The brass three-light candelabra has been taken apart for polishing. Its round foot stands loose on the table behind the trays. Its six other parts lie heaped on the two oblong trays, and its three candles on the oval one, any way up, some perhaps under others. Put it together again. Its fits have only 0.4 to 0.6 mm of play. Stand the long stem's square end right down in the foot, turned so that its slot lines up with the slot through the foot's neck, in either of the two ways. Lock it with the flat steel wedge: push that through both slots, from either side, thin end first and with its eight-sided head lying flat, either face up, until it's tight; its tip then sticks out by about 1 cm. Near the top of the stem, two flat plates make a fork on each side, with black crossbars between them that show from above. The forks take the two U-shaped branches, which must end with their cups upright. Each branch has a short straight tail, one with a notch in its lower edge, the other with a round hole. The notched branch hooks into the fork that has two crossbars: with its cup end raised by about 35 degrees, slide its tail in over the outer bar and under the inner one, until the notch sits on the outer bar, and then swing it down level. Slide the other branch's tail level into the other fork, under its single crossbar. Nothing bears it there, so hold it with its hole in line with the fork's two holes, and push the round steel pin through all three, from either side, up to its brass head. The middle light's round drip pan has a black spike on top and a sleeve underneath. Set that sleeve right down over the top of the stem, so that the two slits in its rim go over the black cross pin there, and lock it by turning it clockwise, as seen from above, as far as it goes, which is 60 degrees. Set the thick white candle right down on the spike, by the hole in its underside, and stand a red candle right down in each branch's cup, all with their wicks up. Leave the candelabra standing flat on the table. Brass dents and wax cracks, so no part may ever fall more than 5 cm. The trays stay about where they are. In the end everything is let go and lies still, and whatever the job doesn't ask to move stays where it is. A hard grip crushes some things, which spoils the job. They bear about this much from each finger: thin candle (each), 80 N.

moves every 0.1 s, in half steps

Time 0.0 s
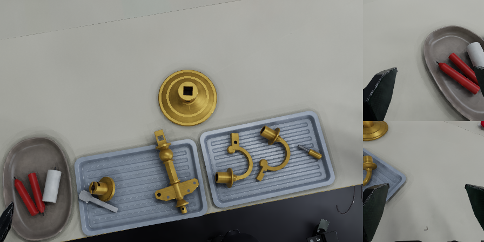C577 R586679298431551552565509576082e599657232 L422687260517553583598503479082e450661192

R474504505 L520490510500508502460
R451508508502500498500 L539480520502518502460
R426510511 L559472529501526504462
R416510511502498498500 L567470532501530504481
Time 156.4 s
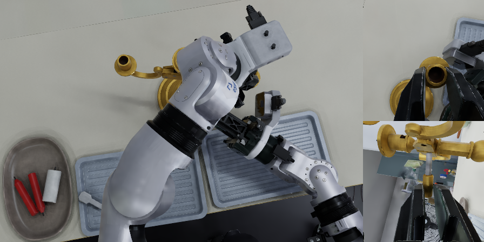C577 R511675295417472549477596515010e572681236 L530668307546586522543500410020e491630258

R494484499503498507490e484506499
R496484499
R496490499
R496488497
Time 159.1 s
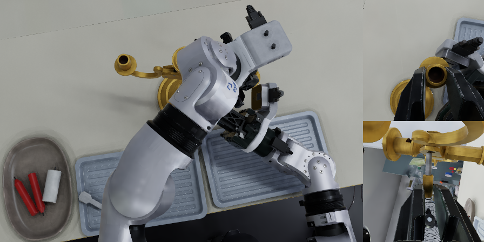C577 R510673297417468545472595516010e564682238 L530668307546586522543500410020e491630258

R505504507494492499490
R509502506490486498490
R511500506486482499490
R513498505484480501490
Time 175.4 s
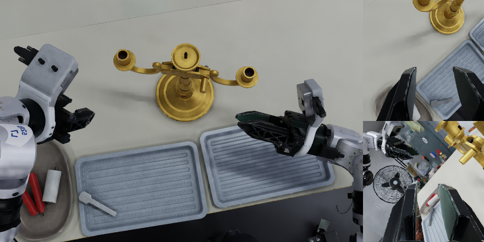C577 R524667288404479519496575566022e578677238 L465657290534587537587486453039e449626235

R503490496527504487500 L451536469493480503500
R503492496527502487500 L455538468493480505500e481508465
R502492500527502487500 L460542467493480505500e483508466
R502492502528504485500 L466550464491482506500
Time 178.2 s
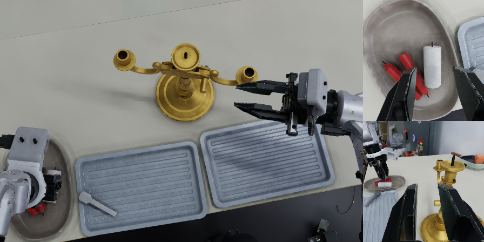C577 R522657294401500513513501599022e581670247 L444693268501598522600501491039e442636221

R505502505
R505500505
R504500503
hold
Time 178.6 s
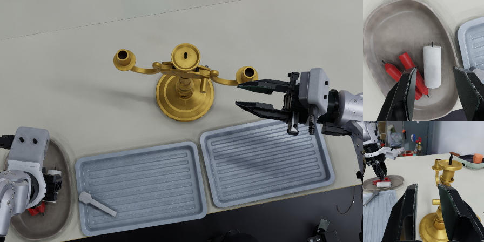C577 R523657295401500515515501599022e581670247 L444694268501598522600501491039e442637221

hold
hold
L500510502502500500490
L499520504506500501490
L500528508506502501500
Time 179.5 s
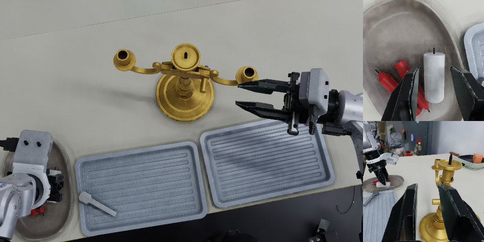C577 R523657295401500515515501599022e581670247 L444700269502597526600500491034e442639220

L501520506
L497516504
L497518504
L497518504
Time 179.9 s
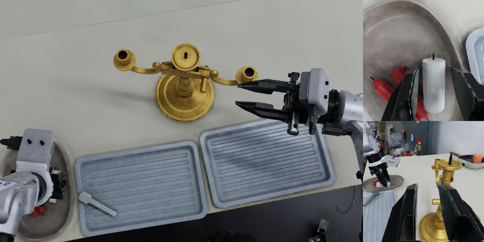C577 R523657295401500515515501599022e581670247 L444702270502596526600501491034e442641221

L498516502
L500510500
L500506498
L500506498
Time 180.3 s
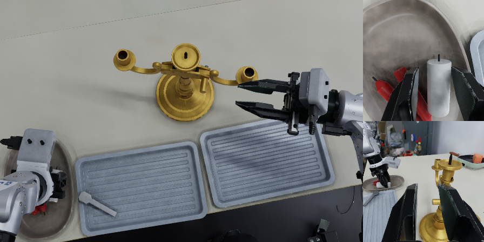C577 R523657295401500515515501599022e581670247 L444703271501596527600501491034e442641221

L500504498
L500504498500502502477
L500504500500502502477
L500502500500502502486
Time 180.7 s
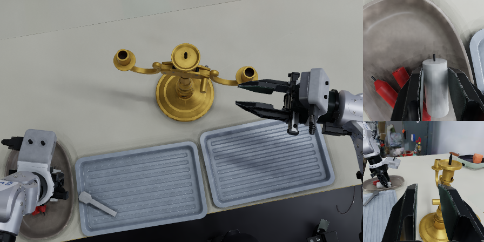C577 R523657295401500515515501599022e581670247 L444704270502597526600501491024e442642221

L500502500500500500488
L500502500500500500488
L500502500500500500488
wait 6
L500488500
L500476500
L505452505502502498490
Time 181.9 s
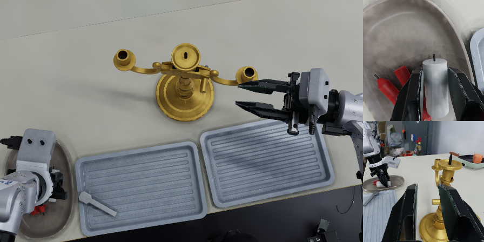C577 R523657295401500515515501599022e581670247 L444702270501597526600501490024e442641221

L511434515507502497490
L524426533518504493490
L531428545525506489490
L541432558533508486490
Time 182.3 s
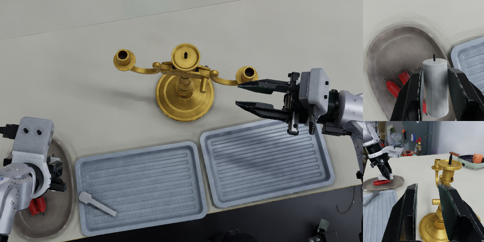C577 R523657295401500515515501599022e581670247 L447691276504594534599500488024e442637221

L549434569538510485490
L555434571542512484490
L555434571544512485490
L556432567544512485490
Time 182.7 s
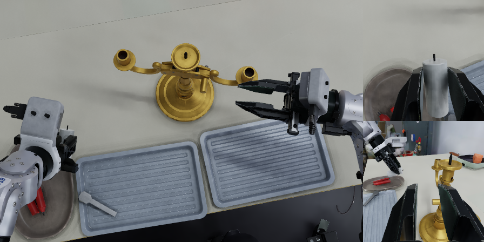C577 R523657295401500515515501599022e581670247 L455682287515583554598495481024e442637222

L556434563542512484490
L557432559542512484490
L558434555544512485490
L557430553544512485490
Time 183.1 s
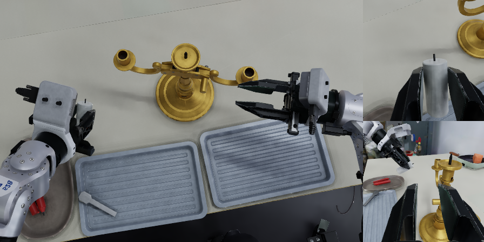C577 R523657295401500515515501599022e581670247 L465674296525567569596492473024e442639223

L557430551546512485490
L555426548546512487490e505530513
L557428542546512487490e507532514
L555424540546510487490
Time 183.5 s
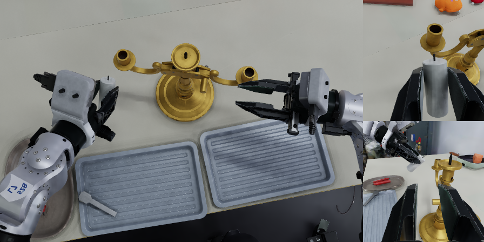C577 R523657295401500515515501599022e581670247 L475665303536547581593491464024e444644225

L552422535546510487490
L555426532546510487490
L554426527546510487490
L557426522546512487490
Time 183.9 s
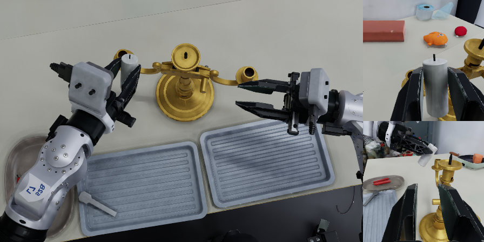C577 R523657295401500515515501599022e581670247 L484655309544524587590493457024e446649228

L555426520546512487490
L556428514546510487490
L557432512543510488490
L556432507543510488490
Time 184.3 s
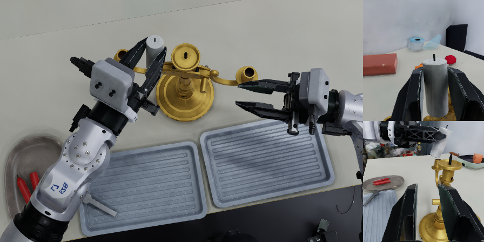C577 R523657295401500515515501599022e581670247 L494645312550499587587497450024e450655232

L556432503543510488490
L545446501535508491490
L531462498526506495490
L519474496519504498490
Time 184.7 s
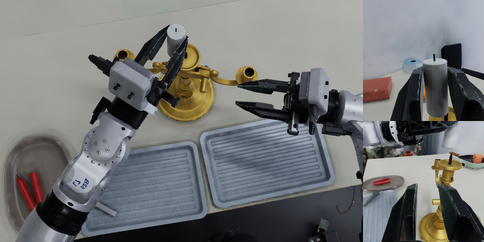C577 R523657295401500515515501599022e581670247 L501639313552482583585501447024e454659236

L519478496517504497490
L515482495513504497490
L513492497509504498490
L511498496509504498490
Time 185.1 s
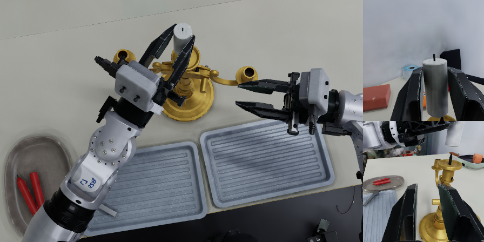C577 R523657295401500515515501599022e581670247 L503638312553477582584503446024e455660237

L509498496507502497490
L505492497
L503488496
L505488497
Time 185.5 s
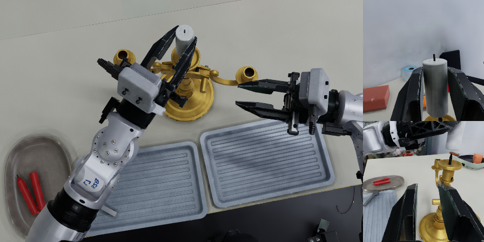C577 R523657295401500515515501599022e581670247 L504639312553475581584503446024e456661237

L505488497
L505490497
L505490497
L503490496
L503492496
L500494498
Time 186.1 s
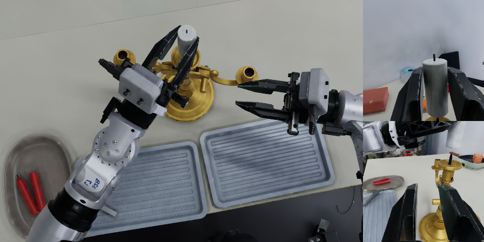C577 R523657295401500515515501599022e581670247 L504638312554474580584504445024e456661237

hold
hold
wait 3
L500506500
L500512500
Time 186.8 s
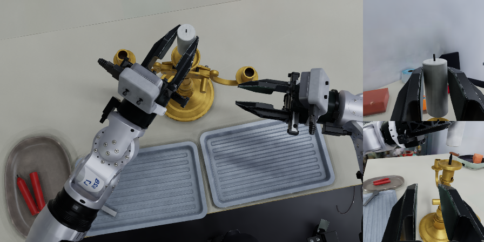C577 R523657295401500515515501599022e581670247 L504637312554474580584504445024e456661237

L500516500
L500520500
L502520500
L502516500
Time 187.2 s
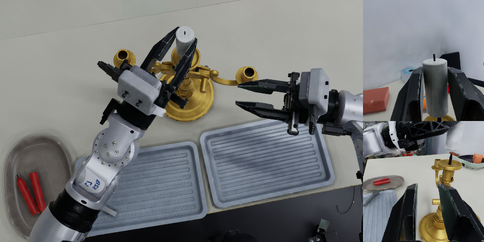C577 R523657295401500515515501599022e581670247 L504639312553473580584504446024e457662236

L502516500
L502516500
L500514498
L499512496
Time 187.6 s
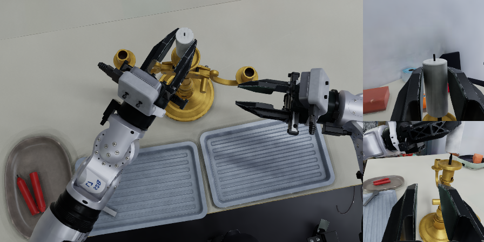C577 R523657295401500515515501599022e581670247 L504640312553473581584504446024e457662236

L498510498
L500508502
L503506505
L505506507
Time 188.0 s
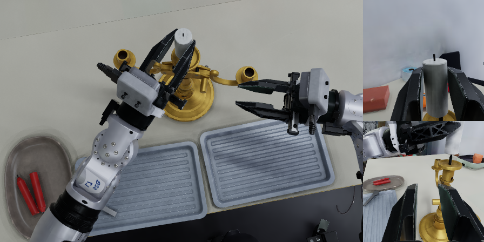C577 R523657295401500515515501599022e581670247 L503641312553473581584503446024e457663236

L507506504
L510506500
L509508496
L509508494
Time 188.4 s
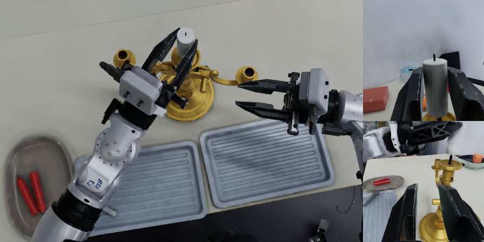C577 R523657295401500515515501599022e581670247 L504641312554473580584504445024e457663236

L504506491
L499508494
L498508498
L499506504
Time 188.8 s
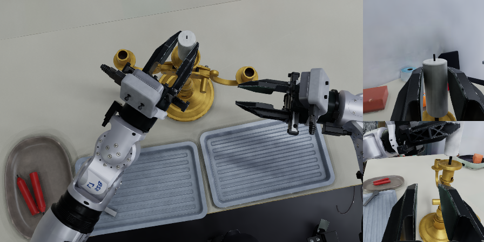C577 R523657295401500515515501599022e581670247 L504641311554474580583504445024e457663236

L499508504
L499510504
L502512500
L502518500
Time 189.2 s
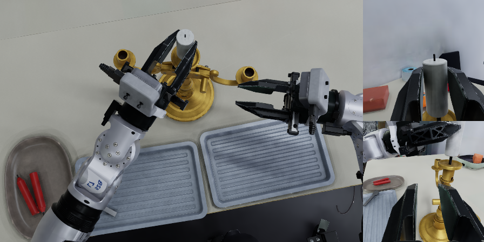C577 R523657295401500515515501599022e581670247 L504642312553473580584504446024e457663236

L502524500
L502526500
L502524500
L502520500
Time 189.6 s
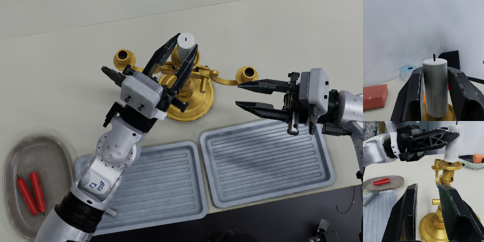C577 R523657295401500515515501599022e581670247 L504644312554473580584504445024e458664235

L502518500
L502516500
L502512498
L502510498
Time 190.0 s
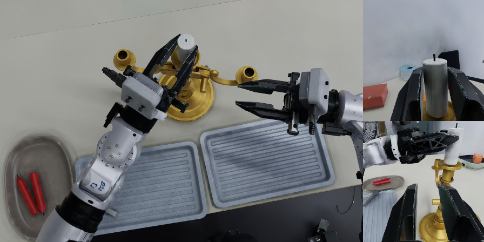C577 R523657295401500515515501599022e581670247 L504645312554473580583504445024e458665235

L502510498
L502510498
L502506498
L502504500
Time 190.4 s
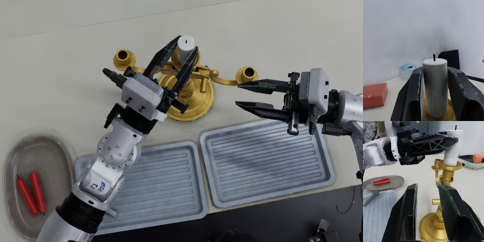C577 R523657295401500515515501599022e581670247 L504646312554473580583504445024e458665235

L502504500
L502504500
L500504500
L500504500
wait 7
L500502500498498500514
L500502500498498500513
L500500500500500500509
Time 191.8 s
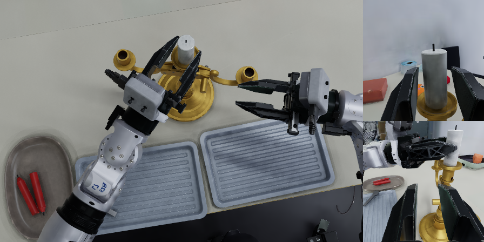C577 R523657295401500515515501599022e581670247 L505648312554476581584503446035e458665234

L500484498
L498486500
L498490502
L498492502
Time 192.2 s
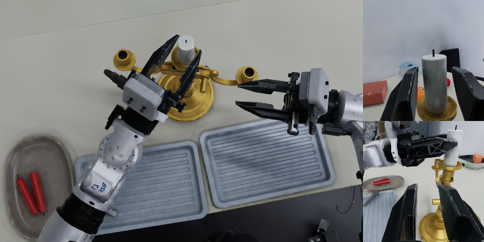C577 R523657295401500515515501599022e581670247 L504647312553474581584503446035e458665235

L498496502
hold
hold
hold
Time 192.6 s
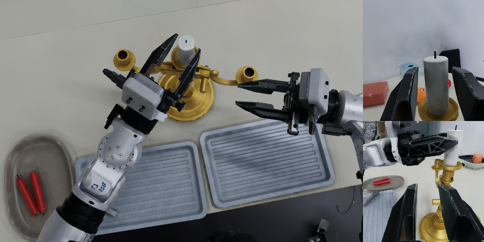C577 R523657295401500515515501599022e581670248 L504646312553474581584504446035e458665234

hold
R499490514498504491500 L494504491
R496482528495508483500 L488506481
R494470548492514472500 L477512465
R492468558486518467500 L471514451499502504500
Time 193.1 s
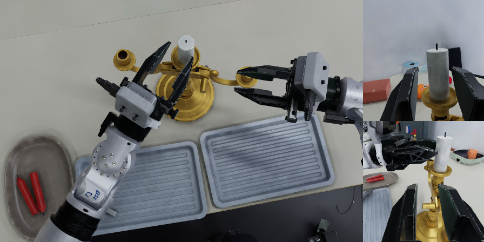C577 R522652300402511519519499598022e581664253 L501649309553475581585505447035e455665231

R496468569483522462500 L466518448500508512486
R498472571480524459500 L465516450500512518486
R502476572480524459500 L463520460501516527491
R503480574480526457500 L464522468501520533500
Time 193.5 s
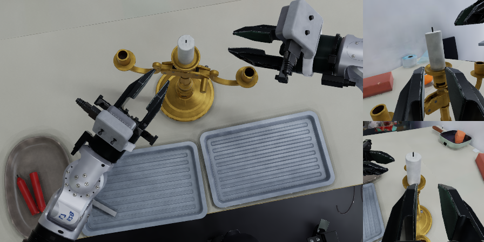C577 R520643311410533528530500596022e577648265 L494652301562483577579516441022e449661223

R507490565481524463500 L463524472501520537500
R509496555484522468500 L458530475498518538500
R510508533488514481500 L456532475498518540500
R509508518494508491500 L456532477498518540500
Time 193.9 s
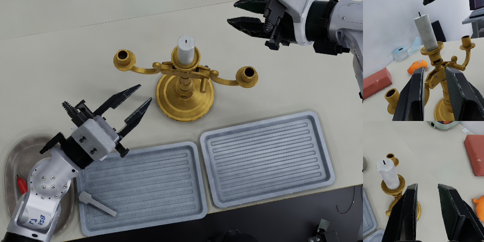C577 R520641319419549533539501592022e571636269 L488656296573499568565533431022e445655220

R507506507 L456534477497516542500
R503498505 L456530477499516543500
R501498504 L454530474499518543500
R502496502 L452530476499518543500
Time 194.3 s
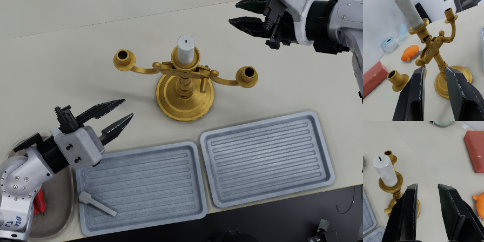C577 R520642319420550533540502592022e571636269 L482661291579519559546547424022e443650219

R502496502 L452532476497516542500
R500496502 L452532476497516542500
R500496500 L450534473497516542500
L450534473497516542500
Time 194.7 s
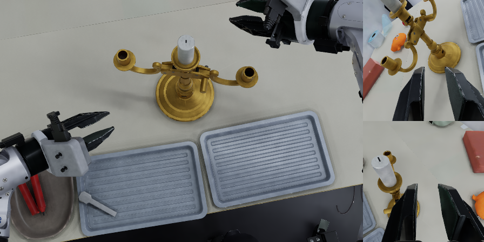C577 R521641320420550534540501592022e571636269 L476665288578536551527555421022e443648219

L450536473497516544500
L450536473497516544500e501498504
L448536473497516544500e501500504
L448532475497516542500
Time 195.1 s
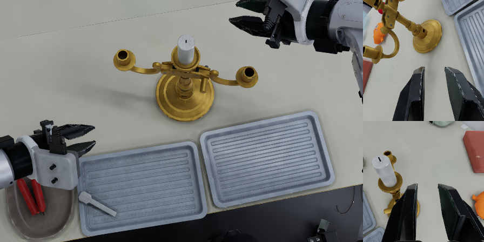C577 R521641320420550534540501592022e571636269 L469670283572555542502559419022e443647220

L448532475497516542500
L450532473498516540500
L451534471497516542500
L449534471497516542500
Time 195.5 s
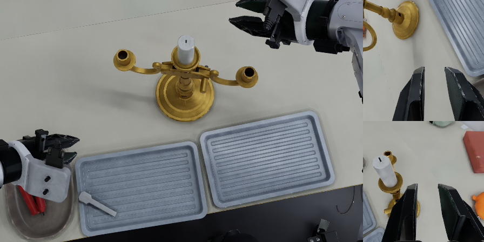C577 R520641319420550534540501592022e571636269 L460676279559574534476556421022e443645221

L447534471497516544500
L447534471495516544500
L447534469495516544500
L449532469495516544500
